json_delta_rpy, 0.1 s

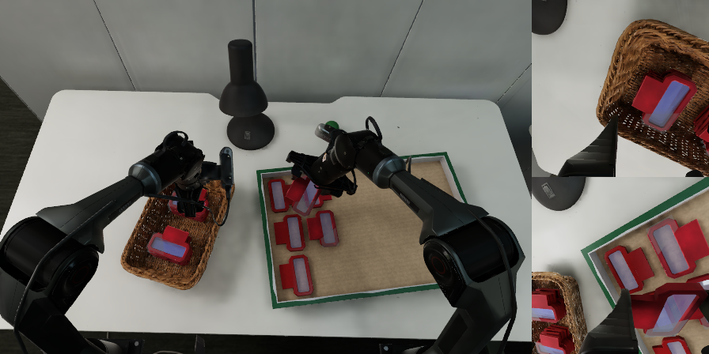R 379 -107 140, 16 26 -95, -35 -89 -30, 70. L 361 166 144, 23 10 -97, -97 -8 -24, 89. Camera 0 0 889, 46 0 -89, 2 -100 1

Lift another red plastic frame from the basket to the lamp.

{"right": {"position": {"x": -6.6, "y": -19.6, "z": -8.2}, "rotation": {"roll": -2.8, "pitch": 3.0, "yaw": 5.4}, "grip": 0.59}, "left": {"position": {"x": 1.1, "y": 8.4, "z": -5.6}, "rotation": {"roll": -4.0, "pitch": 3.0, "yaw": -3.2}, "grip": 0.89}}
